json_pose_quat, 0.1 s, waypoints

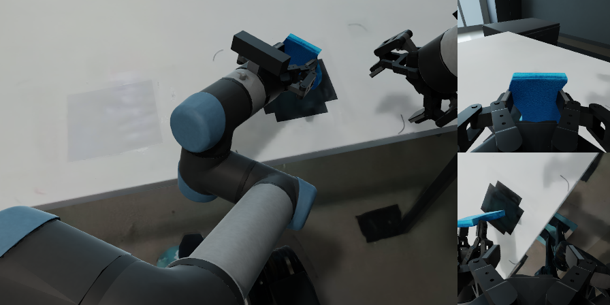R 555 -279 202, 30 22 -93, -76 -53 -37, 85. L 711 -168 128, 61 -71 -36, -75 -66 4, 55. Camera 142 57 860, 48 -9 -87, -18 -98 0
{"right": {"position": [0.555, -0.279, 0.202], "rotation": [0.170, -0.870, 0.454, -0.086], "gripper": 0.085}, "left": {"position": [0.711, -0.168, 0.128], "rotation": [0.247, 0.758, -0.327, 0.508], "gripper": 0.055}}

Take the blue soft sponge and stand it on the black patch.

{"right": {"rotation": [0.170, -0.870, 0.455, -0.085]}, "left": {"position": [0.714, -0.176, 0.116], "rotation": [0.247, 0.757, -0.326, 0.510], "gripper": 0.017}}
